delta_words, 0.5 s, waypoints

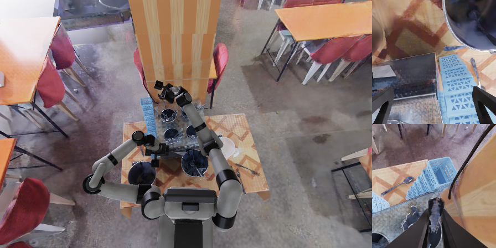R -130 941 721, -67 71 23, 20 -13 97, 14. L -149 1130 434, -1 100 1, -100 -1 2, 89. Camera 1398, 1 87 50, 100 -2 0

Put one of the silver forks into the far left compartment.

R right 2 down 32 away 3 tipnear 3 tipleft 2 close 6 L open 1
